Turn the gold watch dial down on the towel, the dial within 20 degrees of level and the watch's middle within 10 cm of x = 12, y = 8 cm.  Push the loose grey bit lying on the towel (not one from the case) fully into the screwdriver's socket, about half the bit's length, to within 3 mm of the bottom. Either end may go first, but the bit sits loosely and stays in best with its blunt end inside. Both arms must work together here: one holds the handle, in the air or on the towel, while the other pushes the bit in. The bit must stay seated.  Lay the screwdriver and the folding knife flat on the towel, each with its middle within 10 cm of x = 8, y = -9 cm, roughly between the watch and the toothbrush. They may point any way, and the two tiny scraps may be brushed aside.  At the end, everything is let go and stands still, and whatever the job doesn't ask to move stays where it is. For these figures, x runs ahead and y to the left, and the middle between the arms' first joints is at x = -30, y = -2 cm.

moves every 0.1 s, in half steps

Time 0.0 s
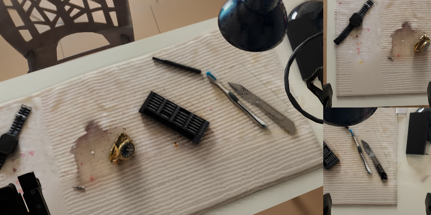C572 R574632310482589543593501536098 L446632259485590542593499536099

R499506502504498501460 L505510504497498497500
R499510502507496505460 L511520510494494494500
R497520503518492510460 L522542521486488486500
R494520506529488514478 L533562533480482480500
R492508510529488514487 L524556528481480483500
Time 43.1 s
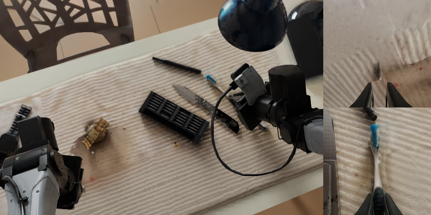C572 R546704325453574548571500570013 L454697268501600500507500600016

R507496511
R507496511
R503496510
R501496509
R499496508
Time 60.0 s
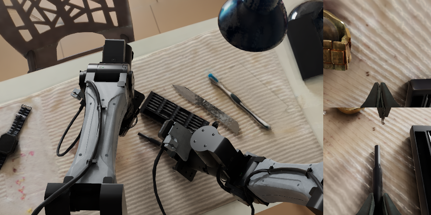C572 R503704294430562535545500589011 L481699307501600501547498588003

R507506509503506499490 L512538491494502498498
R508506507 L510534495
R507506505 L510528497
R505506504 L508526496
R504504501 L508524494494500498498
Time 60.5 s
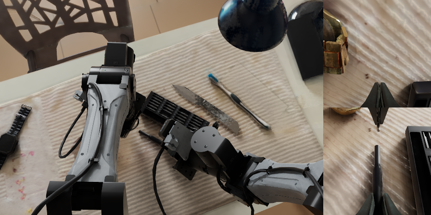C572 R504705295431561538547499588011 L481701307501600502547498588003

R504504499 L506524494494500498498
R503504497 L506524494492500497498
R503504497 L506522494494500498498
R503504497 L504516495
R503504499 L503504499
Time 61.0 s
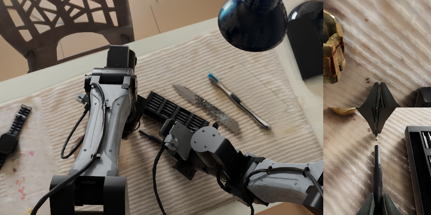C572 R504705295431561538547499588011 L482704306502600499547500588003

R503504499
R503504497
R503504497
R503504497
R503504499
R503504499 L504500501
R503504497 L509502499
R503504497 L510502497
R503504499 L510502495
R503504499 L508500494
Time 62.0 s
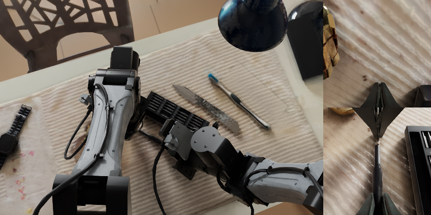C572 R504705295431561538547499588011 L484705306502600499547500588003

R501504498 L508496496
R501504496 L508496494
R503504499 L508494494
R503504499 L506494494
R503504499 L506492494
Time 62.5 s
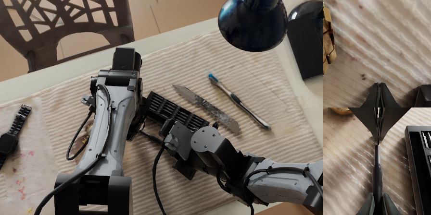C572 R504705295431561538547499588011 L484705306502600499547500588003

R501504496 L506492494
L506492494
L506492494
L506492494
L504492495
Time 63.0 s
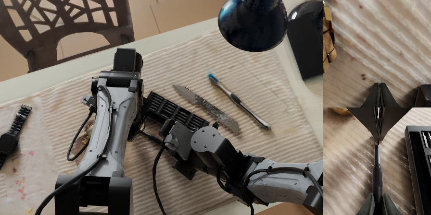C572 R504705295431562538547499588011 L484705306501600500547500588003

L504492495
L504492495
L504492495
L504494495
L504494495
L504494495
L504494495
L504496495
L503498497
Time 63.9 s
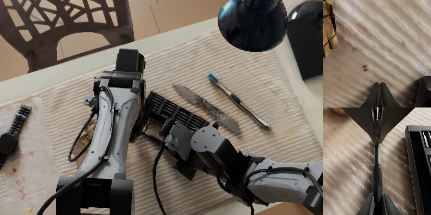C572 R504705295431561538547499588011 L486705304502600498548501588003

L494500506
L486500510
L486500510
L495500507
L499500504
L504500501
L508500501
L506500500
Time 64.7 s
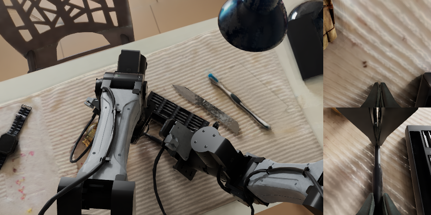C572 R504705295431562538547499588011 L487705304502600498547500588003

L504500501
L504500501
L504500501
L504500501
L504500501
L504500501
L504500501
hold
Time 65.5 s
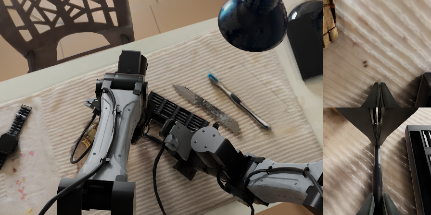C572 R504705295431562538547499588011 L487705304502600499547500588003

hold
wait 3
L507502498
L512502496
L512502496
L512502496
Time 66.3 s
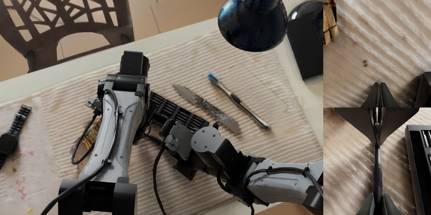C572 R504705295431562538547499588011 L487705304500600500547500588003

L510502495
L510502495
L510502495
L510502495
L510502495
L510502495
L510502495
L510502495
L508502494
L508502496
L508502496
L508502496
L508502496
L508502496
L508502496
L508502496
L508502496
L506502496
L506502496
L506502496
L506502496
L505502498497502497516
L505502498497502497516
L503500497496502499512
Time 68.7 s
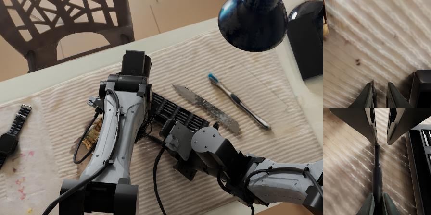C572 R504705295431562538547499588011 L488704305500600502547498588017

L498502489494500500500
L495500490492500499500
L493498489492500499500
L491486490494500500500
L487476493494500500500
L482460496
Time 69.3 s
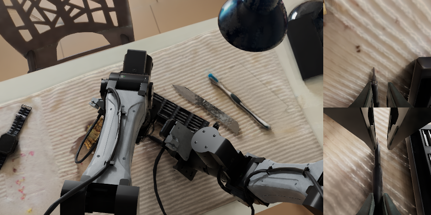C572 R504705295431562538547499588011 L492703302506600497548499588018

L464444506499500508500
L428434519509498516500
L405430515515500522500
L382432498518506528500
L369432487523510531500
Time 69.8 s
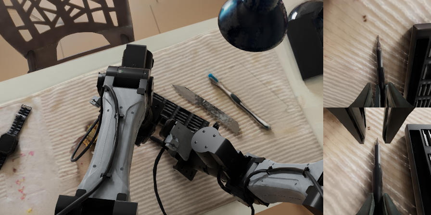C572 R504705295431562538547499588011 L492692299511599496552498585018

L370448484522512533500
L366456482523514536500
L365462486527516537500
L362462487526516539500
L366460495528514540500
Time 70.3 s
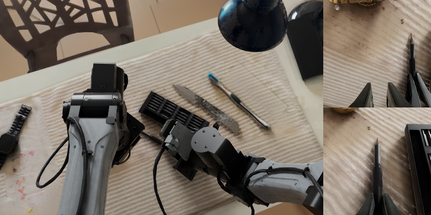C572 R504705295431562538547499588011 L482685288508600502561494579018

L375462505526512539500
L383470507523508538500
L388476509521506537500
L394478511520502535500
L400480511518500534500
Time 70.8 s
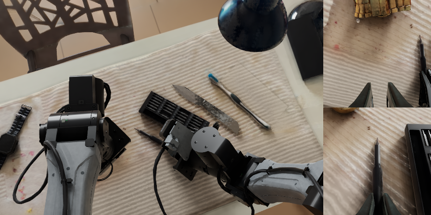C572 R504705295431562538547499588011 L475681284505600508568491573018

L404478515516498533500
L404480515516498533500
L404480513516496533500
L403480510515496535500
L406480513516494533500
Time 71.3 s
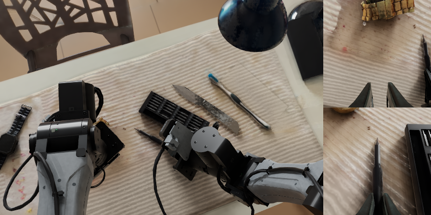C572 R504705295431562538547499588011 L473679282504599511571490570018

L411484517514494533500
L414486520512492532500
L416488521512490532500
L418488522512490532500
L418488522512490532500
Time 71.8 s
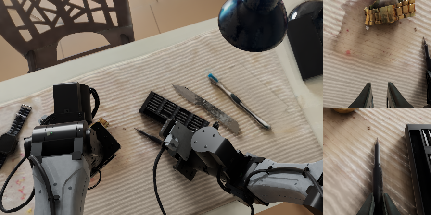C572 R504705295431562538547499588011 L470679283502599513571490569018

L426488518511490529500
L444490514508494526500
L461492507503496520500
L473494503501498515500
L481496500499498510500
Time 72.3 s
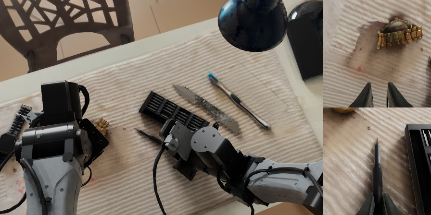C572 R504705295431562538547499588011 L463678285492598516570494571018

L487498500500498506500
L494498500
hold
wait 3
L512504508499496497500
L520510516497494497500
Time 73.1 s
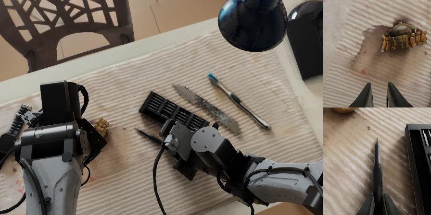C572 R504705295431562538547499588011 L462677285489598517570495572018

L539522535494486494500
L555538547488480492500
L559548544482480490500
L561554538481476489500
L559552536481474489500
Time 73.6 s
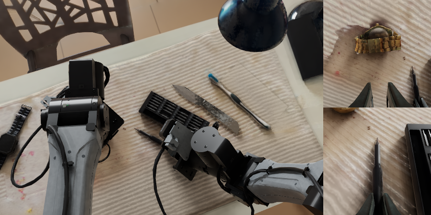C572 R504705295431562538547499588011 L470681295492599514563495577018

L561550538481472487500
L568558537479474486500
L571562534479472486500
L562560522479476486500
L554564511481480489500
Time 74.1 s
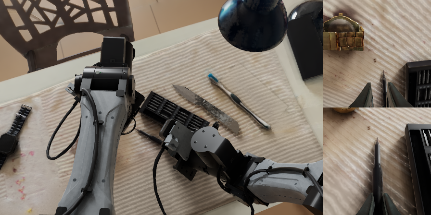C572 R504705295431562538547499588011 L480688306495600508553496585018

L542566500482484490500
L534562493484488492500
L531560492487492493500
L526556492489494494500
L522556491491496495500
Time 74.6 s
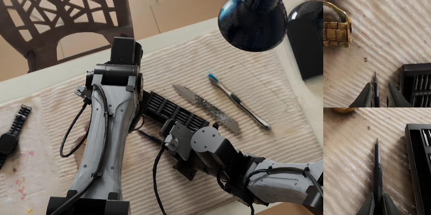C572 R504705295431562538547499588011 L483693307497600506548496588018

L521560484489496496500
L519562481486498497500
L519562481486498497500
L519560481486500497500
L518558479486500497500
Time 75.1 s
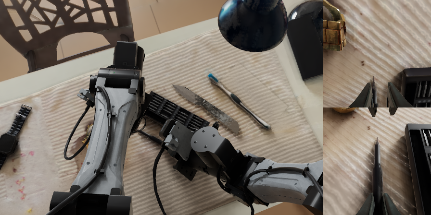C572 R504705295431562538547499588011 L484697307497600506547496588018

L517554481486500497500
L516548480486498497500
L516544480486498497500
L514542478486498497500
L514542478486500497500
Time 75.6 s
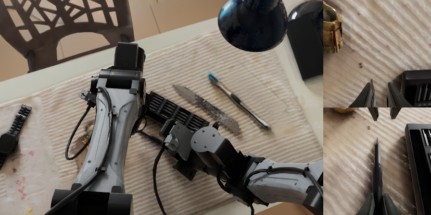C572 R504705295431562538547499588011 L484698307497600507547495588018

L515542476484500497500
L514536479486500497500
L510522484491500497500
L504508489
L502498494
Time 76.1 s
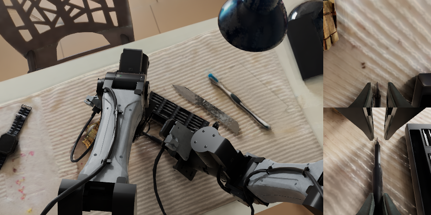C572 R504705295431562538547499588011 L486704305499600501547500588018

L499496497
L498496499
L498496499
L497496501
L499496502
L499496504
L499496504
L499496504
L501496504
L501498504
hold
L499502504
L498506506
L498508506
L498510506
L501508504
L501508504
L501510504
L501508504
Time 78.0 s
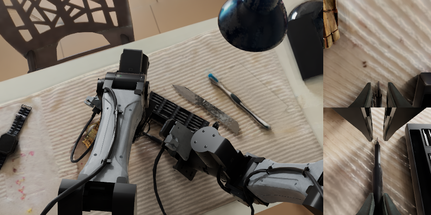C572 R504705295431562538547499588011 L486704305499600500547500588018

L499508502
L500508500
L499508497
L499508497
L499506496
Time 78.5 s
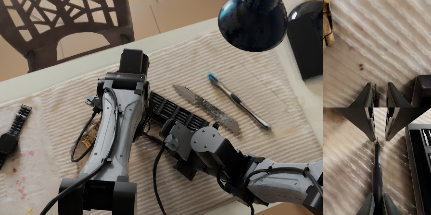C572 R504705295431562538547499588011 L486704305499600501547499588018

L499504496
L499502496
hold
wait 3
L501500498
L499502497
